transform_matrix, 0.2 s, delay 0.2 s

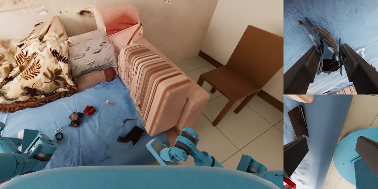R 310 -79 120, 32 18 -93, -68 -64 -36, 72. L 417 599 5, 35 -29 -89, 93 22 29, 33. Base. Camera 60 -1 859, 68 -1 -74, -1 -100 1
right matrix: 0.663 -0.678 0.318 0.310 -0.744 -0.644 0.180 -0.079 0.082 -0.356 -0.931 0.120; gripper: 0.072
left matrix: -0.112 0.931 0.346 0.417 0.930 0.221 -0.294 0.599 -0.351 0.289 -0.891 0.005; gripper: 0.033
base: 0.000 0.000 0.000

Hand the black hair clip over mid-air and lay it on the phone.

right matrix: 0.662 -0.678 0.318 0.310 -0.745 -0.642 0.181 -0.079 0.082 -0.357 -0.931 0.120
left matrix: -0.112 0.932 0.345 0.416 0.929 0.221 -0.295 0.599 -0.352 0.288 -0.891 0.023; gripper: 0.000
